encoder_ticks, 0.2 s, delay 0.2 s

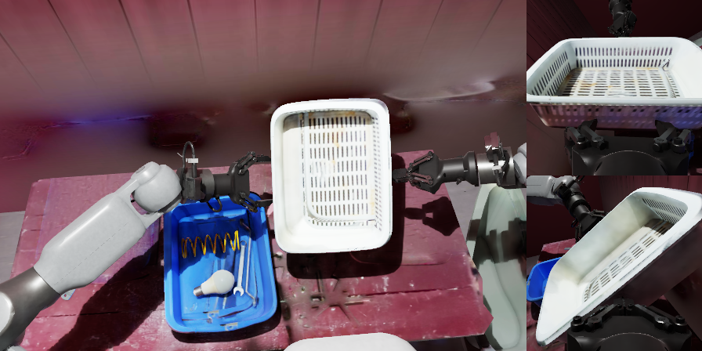R joints 95 22 -134 85 87 -9 -72, 488 -251 245, 20 86 -46, 95 -29 -12, 0. L joints 131 37 -102 -101 -55 -3 35, 513 -13 228, 22 -88 -41, -85 4 -53, 89. Camera 66 37 1094, 47 -2 -88, -8 -100 -2
3131,2297,525,3019,3034,1944,1231,0,3543,2474,886,901,1422,2018,2445,89

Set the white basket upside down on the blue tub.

3087,2305,620,3067,2997,2141,1267,0,3508,2346,880,783,1625,1940,2332,89
